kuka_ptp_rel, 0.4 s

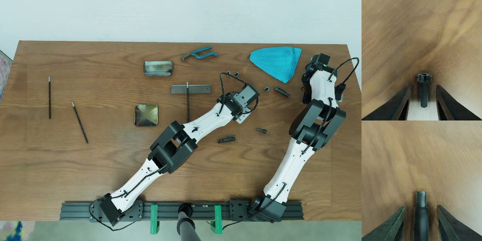R joints -25 151 129 -59 35 83, 440 -568 23, -13 -57 -81, -94 34 -9, 36. L joints -52 149 126 -37 -3 -5, 400 -224 30, 37 -36 -86, -70 -72 0, 31. Camera 33 34 909, 34 -2 -94, 0 -100 2

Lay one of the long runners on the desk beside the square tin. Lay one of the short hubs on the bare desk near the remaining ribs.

R: PTP_REL {A1 0.01, A2 0.31, A3 -0.19, A4 0.27, A5 -0.05, A6 0.05}
R: GRIP(35.3)
L: PTP_REL {A1 0.22, A2 0.33, A3 0.21, A4 -0.09, A5 0.66, A6 0.28}
L: GRIP(31.4)
